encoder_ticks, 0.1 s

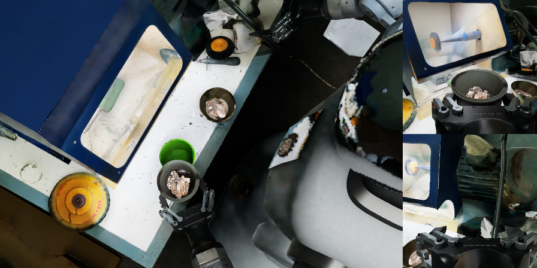R joints -112 76 71 136 20 -33 -39, 304 -314 202, 78 26 -57, 29 -96 -3, 103. L joints 113 -58 -25 -126 -10 -4 13, 272 91 137, 74 -59 -34, -62 -78 0, 80. Camera 150 200 1197, 12 -21 -97, -87 -49 0
778,2912,2850,3594,2275,1672,1607,103,3339,1386,1761,613,1934,2003,2201,80

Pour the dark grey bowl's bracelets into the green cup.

778,2912,2850,3594,2275,1672,1607,103,3315,1390,1785,606,1934,2022,2219,39
